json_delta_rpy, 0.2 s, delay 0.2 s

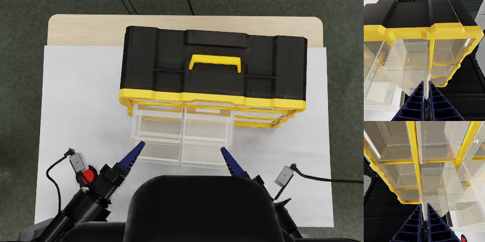R 228 -103 195, 88 47 0, 0 0 -100, 12. L 241 90 195, 82 -58 0, -1 0 100, 11. Camera 134 -5 1233, 16 0 -99, 0 -100 0

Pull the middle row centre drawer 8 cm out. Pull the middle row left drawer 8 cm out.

{"right": {"position": {"x": -6.4, "y": -0.1, "z": 0.3}, "grip": 0.22}, "left": {"position": {"x": -6.5, "y": 0.9, "z": -0.1}, "grip": 0.22}}
